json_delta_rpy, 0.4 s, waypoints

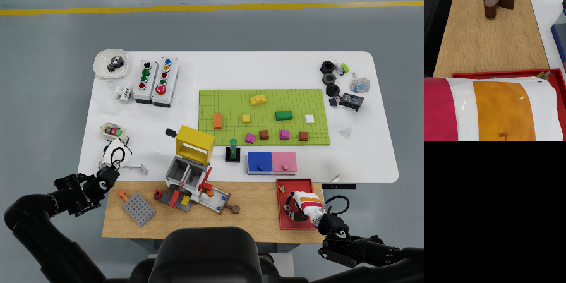R 297 -267 27, 1 74 -67, 100 -3 -1, 21, tips -71 113 181, -80 164 200, -69 120 145, -87 120 134, -108 124 127. L 447 352 45, -4 33 -94, 94 -31 -15, 35, tips -1 138 171, 4 197 183, 17 144 132, 32 153 122, 53 161 116. Camera 19 -29 1207, 41 2 -91, 2 -100 -2

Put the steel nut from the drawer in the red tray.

{"right": {"position": {"x": 1.5, "y": 2.3, "z": -8.7}, "rotation": {"roll": 0.3, "pitch": -0.3, "yaw": 0.2}, "grip": 0.04, "thumb": {"thumb_x": -0.1, "thumb_y": -0.6, "thumb_z": 0.1}, "index": {"index_x": -0.1, "index_y": 0.7, "index_z": 0.1}}, "left": {"position": {"x": 0.1, "y": 0.0, "z": 0.1}, "rotation": {"roll": -0.1, "pitch": 0.0, "yaw": -0.1}, "grip": 0.40, "thumb": {"thumb_x": 0.0, "thumb_y": 0.9, "thumb_z": -0.3}, "index": {"index_x": 0.1, "index_y": -0.4, "index_z": 0.0}, "ring": {"ring_x": -0.1, "ring_y": 0.0, "ring_z": -0.1}}}
